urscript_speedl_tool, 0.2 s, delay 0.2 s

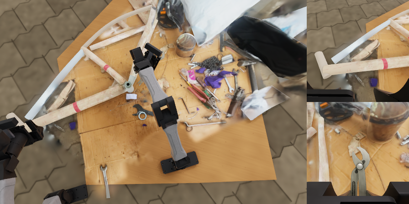R -12 987 467, 40 70 60, 82 2 -57, 32. L -542 822 66, -20 69 70, 96 -1 29, 73. Camera 1046, 0 97 24, 100 0 0

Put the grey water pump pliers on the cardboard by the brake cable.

speedl(in_tool([-0.016, -0.003, 0.017, 0.00, 0.00, 0.00]), a=5) # right
rq_move(255) # right
speedl(in_tool([0.000, 0.000, 0.000, 0.00, 0.00, 0.00]), a=5) # left
rq_move(0) # left
